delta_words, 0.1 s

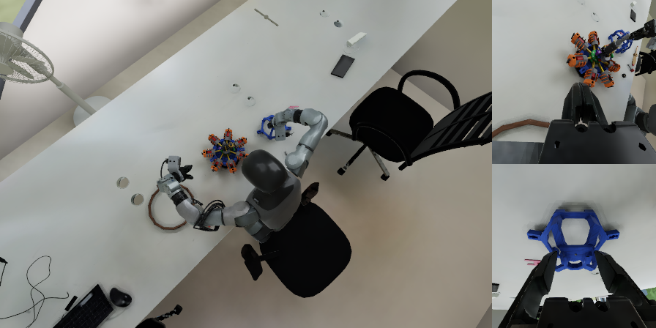R 145 1158 574, -5 97 24, -99 -2 -12, 56. L -261 1083 333, 41 64 65, 90 -40 -18, 0. Camera 1235, -1 95 30, 100 1 0

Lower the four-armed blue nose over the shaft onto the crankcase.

R away 2 tipaway 0 open 1 L right 0 tipaway 0
